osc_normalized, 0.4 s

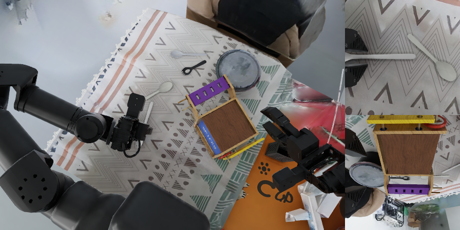R 450 -151 240, 40 65 -65, 34 55 76, 56. L 256 199 40, 20 4 -98, 21 -98 0, 22. Camera 164 18 1035, 19 11 -98, 49 -87 0

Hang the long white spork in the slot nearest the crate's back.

[0.003, 0.001, 0.000, 0.000, -0.001, 0.004, -0.05, -0.015, 0.007, -0.043, 0.008, -0.020, 0.014, 0.56]
